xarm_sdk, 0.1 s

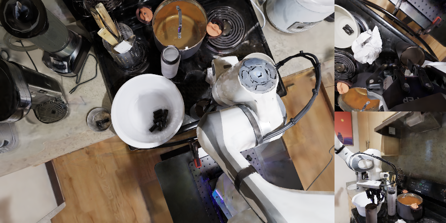R 375 -15 211, 0 2 -100, -54 84 2, 31. Camera 351 167 916, 6 -3 -100, -37 -93 0
arm.set_servo_cartesian([374.5, -14.7, 210.7, 178.8, 0.5, -147.5])
arm.set_gripper_position(306)

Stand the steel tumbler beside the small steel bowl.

arm.set_servo_cartesian([378.5, -17.0, 180.8, 178.3, -0.1, -147.0])
arm.set_gripper_position(303)
